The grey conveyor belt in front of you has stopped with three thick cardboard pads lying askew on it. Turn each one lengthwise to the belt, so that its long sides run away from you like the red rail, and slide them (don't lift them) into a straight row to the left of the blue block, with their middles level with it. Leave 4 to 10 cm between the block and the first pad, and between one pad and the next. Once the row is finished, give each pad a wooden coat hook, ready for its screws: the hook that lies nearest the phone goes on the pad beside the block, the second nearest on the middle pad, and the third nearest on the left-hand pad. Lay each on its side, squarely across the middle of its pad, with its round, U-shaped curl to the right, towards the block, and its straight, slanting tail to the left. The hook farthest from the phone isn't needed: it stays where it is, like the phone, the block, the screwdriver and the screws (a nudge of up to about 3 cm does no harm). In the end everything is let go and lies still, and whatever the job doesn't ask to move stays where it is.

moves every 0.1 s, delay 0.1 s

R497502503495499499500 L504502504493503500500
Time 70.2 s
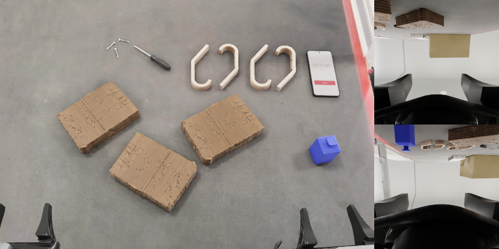C563 R567674293490515598401501490086 L420676292498511599400500498086

R495503506490497498500 L509503508486505501500
R491505511484496497500 L516504515479509502500
R488501514481494496500 L520504519475511503500
R484499518479493495500 L526506524472514504485
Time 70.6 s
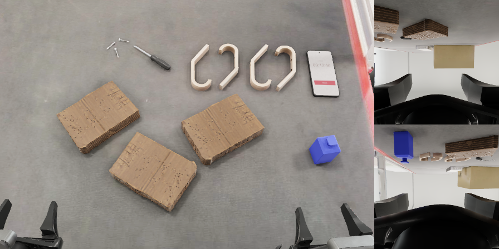C563 R566679295487529595401501487086 L423678295503527596400499504086

R481501521477492494500 L531508527470515506485
R478504525476491492500 L537509532470518507468
R476506528476490492500 L541510535470518507475
R472508532477489491500 L547509540472520507460
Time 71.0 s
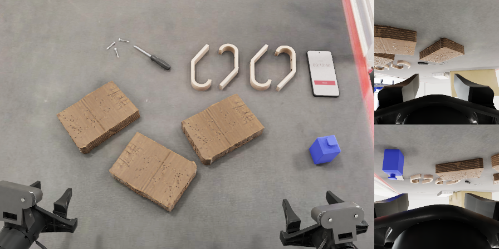C563 R560682301482556581403501477086 L433680304516558580403495522055

R470509534477488491500 L553509543473521506468
R466509537478488492500 L557506545476521505465
R463509539479488492500 L558504545479522504480
R461509542482488493500 L559500544484521502495
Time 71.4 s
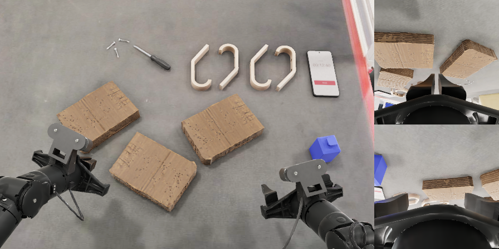C563 R550687312479578559407503464086 L450684320524580554411497545003

R460507543484488494500 L560498543486521501500
R462504539487489496500 L558494539490521499500
R465501534490490497500 L555490536493520497500
R472498526493492499500 L546487526495517496500
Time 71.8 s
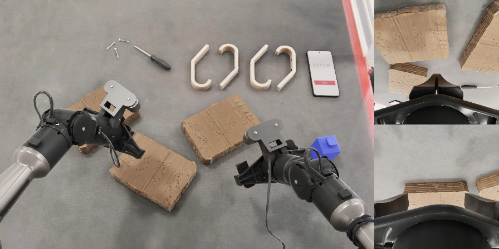C563 R538693326479589541412501452086 L468687339532587537423501564000

R477495520495493499500 L539483518497514496500
R486490510497495500500 L525481503498509496500
R492486502499497501500 L515479493498505496500
R497484497 L508477486498503496500
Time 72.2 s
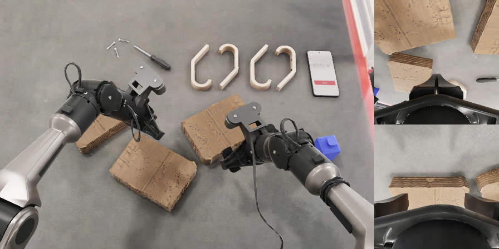C563 R532697334479592534415500447086 L479690349536588530432503573000

R498484496 L506476485499502496500
R498483496 L505476485499502496500
R498483496 L505476485499502496500
R498483496 L505476485499501496500
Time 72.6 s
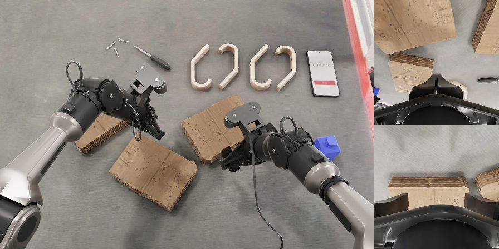C563 R531697334478592533415499447086 L479690349537588529432504574000

R499483496 L505476485499501496500
R499483496 L505476485499501496500
R499485497 L505476485499502496500
R499485498 L505476485499502496500
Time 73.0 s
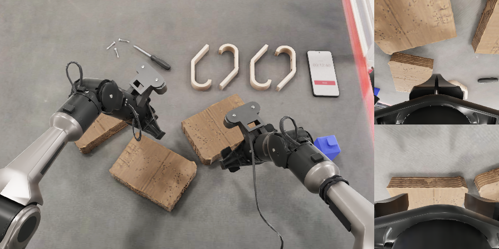C563 R531697334478592532416499446086 L479690349537588529432504574000

R499485498 L505476485499502496500
R499485498 L505476485499501496500
R499485498 L505476485499501496500
R499485498 L505476486499501496500
R500487498 L505476486499502496500
R500489498 L505476485499502496500
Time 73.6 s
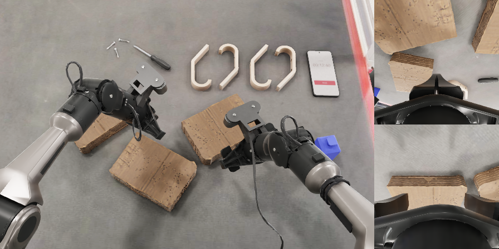C563 R531696334478592532416499446086 L479690349537588529432504574000

R500489498 L505476485499502496500
R500490498 L505476485499501496500
R500490498 L505476485499501496500
R500490498 L505476485499501496500
R500490498 L504476485499502496500
R500490498 L505476486499502497500
R500492499 L504478488500501497500
R500495500 L503478489501501497500
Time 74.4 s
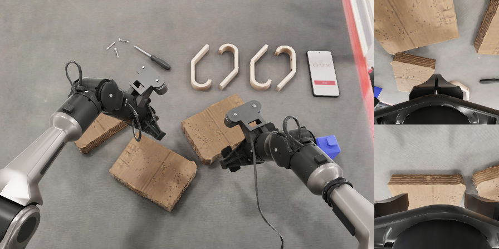C563 R531694333477592533416499446086 L479689348537588528433505574000

R500498500 L503479490501501497500
L503479490501501497500
L503479490501501497500
L503480490501501497500
L503480490
L503479490501501497500
L503480490501501497500
L503480490501501497500
L503479490501501497500
L503480490501501497500
L503480490501501497500
L503480490501501497500
L503480490501501497500
L503480490501501497500
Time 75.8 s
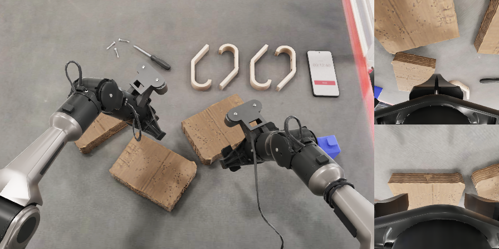C563 R531693333477591533416499446086 L480688348538588528433505574000

L502484491
L501492493
L501498495
L500500497
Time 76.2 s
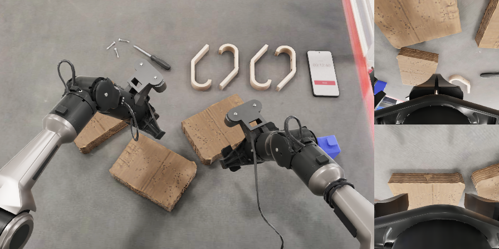C563 R531693333477591533416499446086 L480684346540587529434506574000

L500500497
L500500498
L500500498
L500500498
L500500498
L500500498
L500500498
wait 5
R501506503 L509505510500502500500
R503512505 L519510520500505499500
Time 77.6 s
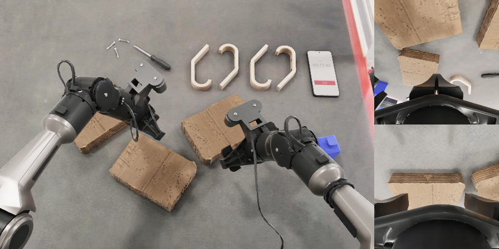C563 R531693333477591533416499446086 L480684346540587528434506575000

R505520508499500499500 L533517536502510498500
R506528510 L543524546504514498500
R506537509 L549527553507516496500
R506542508498501498500 L551527555510516495500
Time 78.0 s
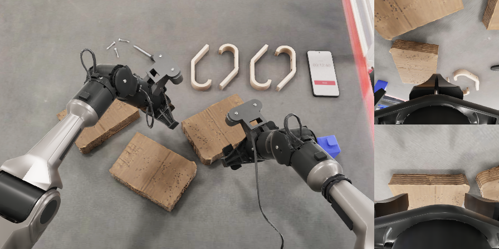C563 R532697335477591533416499445086 L491690357545586526442506581000

R505541506 L547527551512514494500
R504538503 L543526546513513494500
R503533501 L529527531509509496500
R502529500 L517527517504505498500
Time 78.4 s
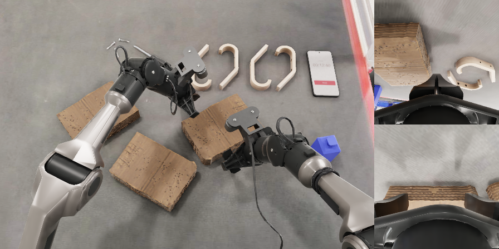C563 R533708337478592532416499446086 L506703374553581526456500590000

R498522505 L511516502502502498500
R495517510 L512504493
R490509517501500500500 L516494487503500497500
R485502523 L519484485505500497500
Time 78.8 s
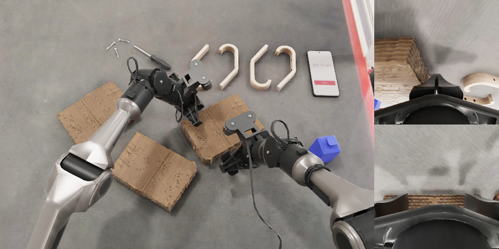C563 R533715339478592532416499446086 L508716372553582522459502591000

R494501515501495499500 L519480486505501497500
R505501506500490497500 L519482485504502497500
R517500500500480495500 L526487474502505497500
R527500496500473494500 L533488467501507497500
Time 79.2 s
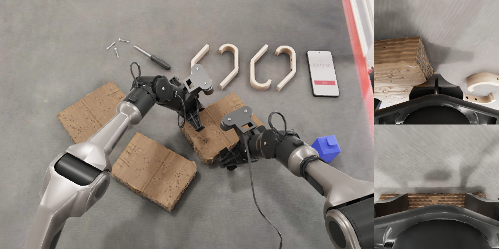C563 R533716341478593528419499441086 L509715370552581526457499590000

R531500494500468493500 L536490462501509497500
R530499493500466493500 L538491459500510498500
R528497493501465493500 L538490458500511498500
R526497493501465494500 L538490457500511497500
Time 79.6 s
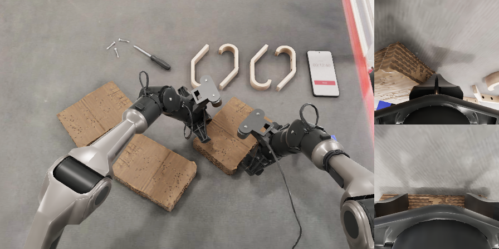C563 R545716340477595520442503419086 L515716362554581522463499593000

R523498492501465494500 L540490456501511497500
R521500491500465494500 L542489455501511497500
R516501490500467494500 L541488457501511497500
R511502488499470495500 L540487460501510496500
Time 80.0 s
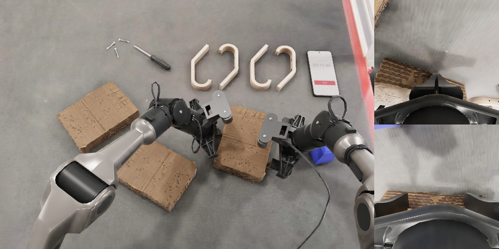C563 R557715341479596517474511404086 L521717351555582517472499596000

R503502487498477498500 L535487467501508496500
R496503486496483500500 L530486475501506496500
R496504486494489502500 L518486482501505496500
R499505486493493503500 L508487486501504496500
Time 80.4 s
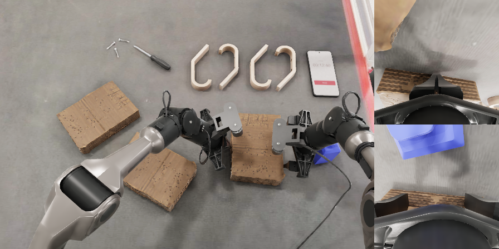C563 R564714341482597517496517401086 L526718344555582512478500598000

R501505485493496503500 L501487488501503496500
R505505486494498503500 L495488493501501497500
R503505487494499503500 L495478499502500497500
R500505488494499503500 L496468502502499497500
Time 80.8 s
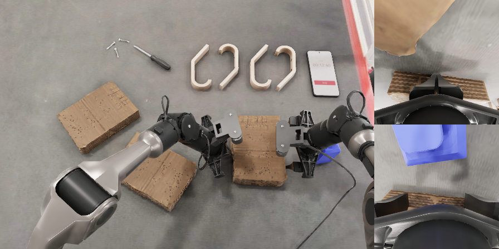C563 R565714341481597516501516401086 L526717339557582509482502598000

R497493487493499503500 L490457501501497499514
R497480487494499503500 L483452497498495501509
R484467488494500506483 L466463485494488506530
R472458489494500507483 L451477476491481510524
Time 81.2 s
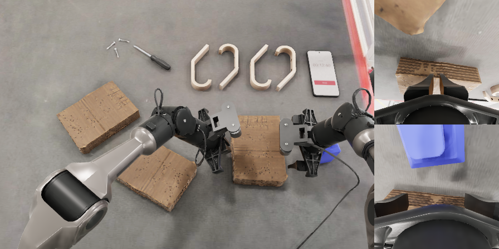C563 R566711340479597515501515401082 L523707338557582511479502598015

R447465490493499510461 L441492469490476513539
R427474490492498513469 L438500468490474514527
R415484490491498515460 L437505469493474513539
R412489491491499516469 L438507470495473512527
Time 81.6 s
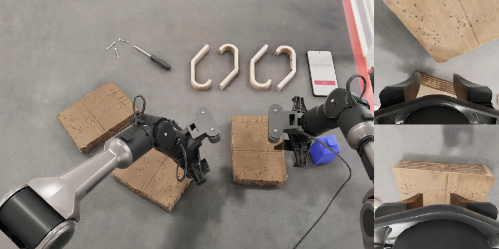C563 R552699342472595514501515401034 L505703327541590512455508589064

R412494491490500516473 L439509471498474511516
R412496491489500516487 L439510471499474511500
R413495493489501517500 L444510474501477509500
R413493494490501517500 L449510477501480508500
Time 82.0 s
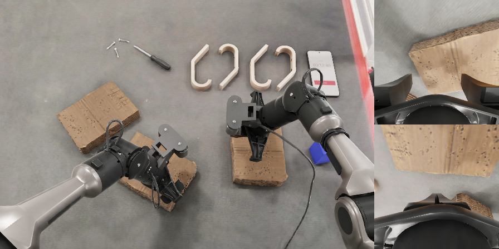C563 R525697343458590509500510401000 L484705315525595518430505571086

R418492494490502516500 L458509482502484506500
R422490494491502516500 L464509486502487506500
R434490493491502514500 L477508494502493505500
R444489493492501513500 L487508500502497504500
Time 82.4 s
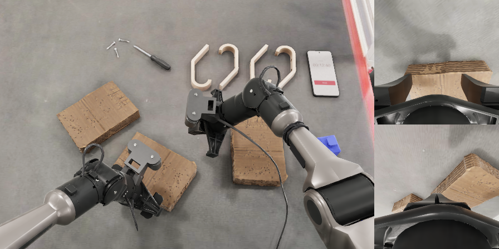C563 R500696344446584505498504400000 L472705307517596522418502557086

R464491493493501509500 L493507504502500503500
R479492493495501506500 L495507505502501503500
R489492492496501504500 L495507505501501503500
R492492492496500504500 L495507505501501504500
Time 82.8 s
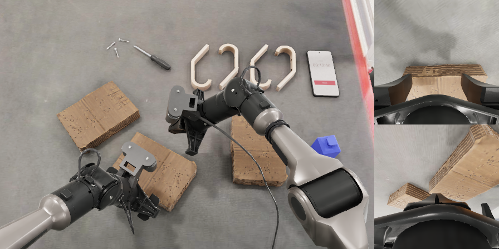C563 R490696344441581503496501400000 L470705306517596523416501555086

R492492492496500504500 L495507504501502504500
R492492491496499504500 L496507504501502504500
R493492491496499504500 L495507505501502504500
R493492491496500504500 L495507505501501504500
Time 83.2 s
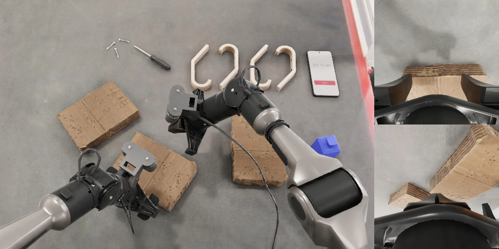C563 R490696345441581503496501400000 L470705307516596524416501555086

R493492491496500504500 L495507505501501503500
R493492491496500504500 L495507504501501503500
R493492491496500504500 L496507504501502503500
R493492491496500504500 L496508504500502504500
R493492491496499504500 L496508504500502504500
R494493491497499503500 L496508504501502504500
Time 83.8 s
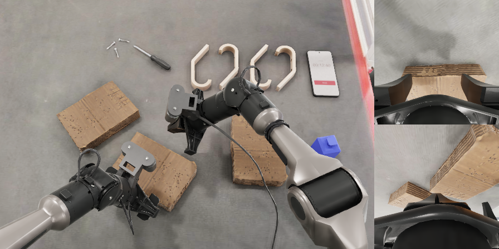C563 R490695345440580503496500400000 L470705307516596524416501554086

R496495493 L496508504501502504500
R497495493 L496508504500502504500
R498496494 L496508505500502504500
R498496494 L496508505500502504500
R498496494 L496507504500502504500
R498495494 L496508504500502504500
R498496494 L496508505500502504500
R498496494 L496508505500502504500
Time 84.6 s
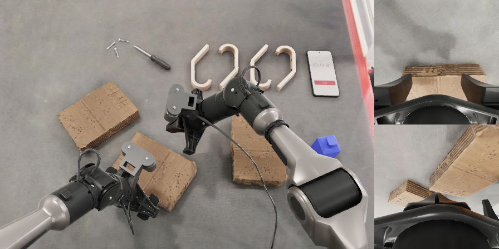C563 R489695344439579503495500400000 L470705307516596524416501554086

R498496494 L496508504500502504500
R498496494 L496508504500502504500
R498496494 L496508504501502504500
R498496494 L496508504501502504500
R499497495 L496508505500502503500
R500498497 L496508505500502504500
L496508504500502504500
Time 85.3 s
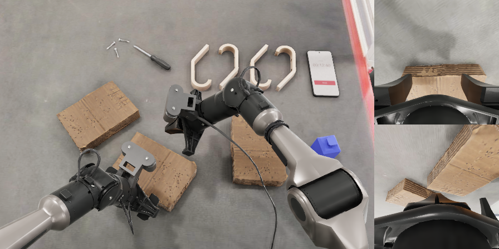C563 R488694343438579502496499400000 L470705307516596524416501555086

L496508504500502504500
L496508504500502504500
R503511501500501498500 L490511501501499504500
R506523504500501496500 L484515497501497505500
R508539506501501495500 L484525496501497505500
R509552508502500494500 L487533498501498505500
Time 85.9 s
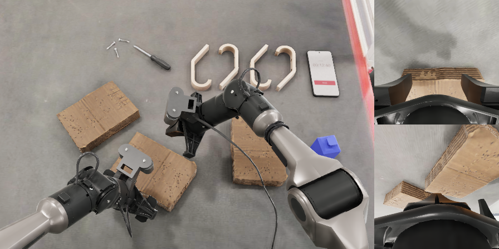C563 R489697342439579500496497400000 L468707305515596524415500552086

R508556506502500495500 L492535501501500504500
R505552504501500497500 L495536501500501504500
R499537498 L499530507500502504500
R495526491 L503524513500503504500
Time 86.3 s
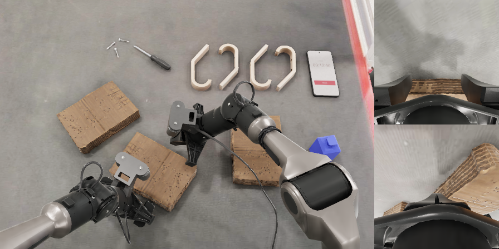C563 R491711343442582502495499400000 L466714305514596526413499549086

R491516483 L507516521500503503500
R489511478500498499500 L510510527501503503500
R497507485500498498500 L508508525501509502500
R505504493501497497500 L504509521501513502500
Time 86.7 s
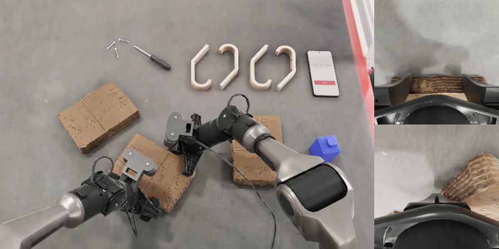C563 R489717340443582503493499400000 L469717309513596525414499550086

R514505492499495494500 L505506526503523500500
R521506493498493492500 L507504531504530498500
R526507492498493491500 L509503534505536497500
R526507491497492491500 L511502535505538497500
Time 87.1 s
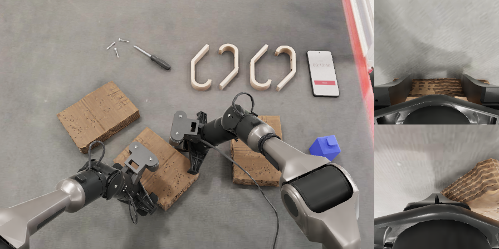C563 R495717341447584505493502400000 L470719314520596520426502567086

R524506489497492491500 L512501535505538497500
R522506488497492491500 L514500534504538496500
R519506487497491492500 L517498534504537495500
R516506486497491492500 L520496533503538495500
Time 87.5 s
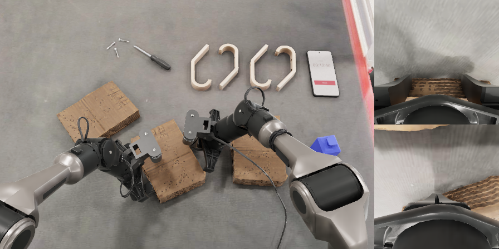C563 R505717342454589503496502400000 L472719324531594512457503590086

R512506486497491492500 L521495529503534495500
R508506486497491493500 L522494524501531495500
R503505486497492495500 L520495515500523495500
R499504488497493496500 L519495509499517495500
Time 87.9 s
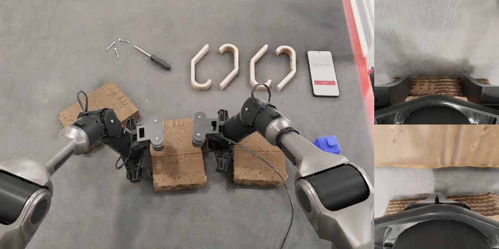C563 R512718341461592501501501400000 L475718335537593503490501599086

R501503489498494498500 L510497501499510496500
R506503490498495498500 L502498497498506497500
R510504491498496499500 L497499495497503497500
R514504492498496499500 L492499494496502497500
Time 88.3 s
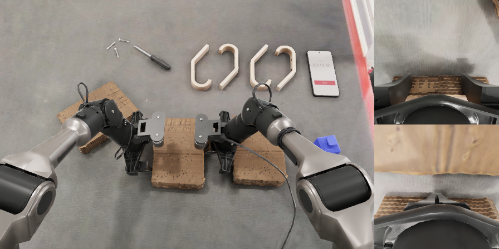C563 R513718340462593498504500400000 L476717338540592500501499600086

R513493494498497499500 L492489493496501498500
R513482497 L492479492496501499500
R504469501500502497514 L487467497495497499488
R495461505501505494512 L480459504495494500488
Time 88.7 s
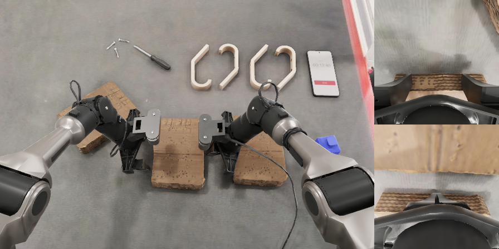C563 R514714338461592496506499400002 L474713338542591500501499600083

R478467509504511491530 L464464519496486501466
R464476510506514490522 L452473529496480501472
R453487511508518492534 L444484537496476501460
R450491515510521494524 L442490540496475501471
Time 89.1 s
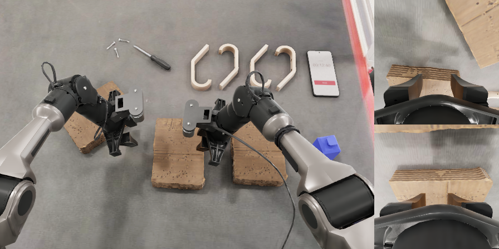C563 R506702340467594504494502400039 L464702347541591507485499599043

R447494520511523499535 L442497541496475501465
R446496523513525502524 L442501541497475501478
R444495524513525506518 L442501543498476500492
R442492525514524509507 L442499544500476500500
